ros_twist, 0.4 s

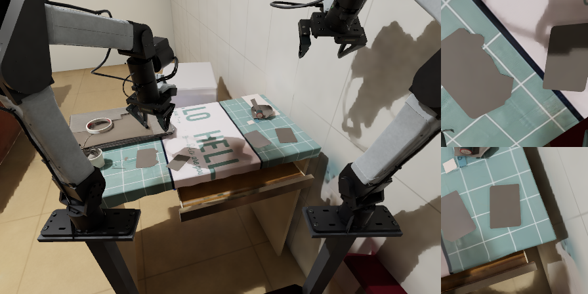R 275 -251 329, 50 1 -87, 1 -100 -1, 98. L 248 188 136, 10 -2 -99, -38 -93 -2, 68. Camera -353 16 521, 79 -2 -62, -2 -100 1

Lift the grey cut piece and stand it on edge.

right_twist: {linear: {x: 0.000, y: 0.000, z: 0.000}, angular: {x: 0.00, y: 0.00, z: 0.00}}
right_gripper: {position: 0.098}
left_twist: {linear: {x: -0.008, y: -0.054, z: -0.061}, angular: {x: 0.03, y: 0.12, z: -0.13}}
left_gripper: {position: 0.067}
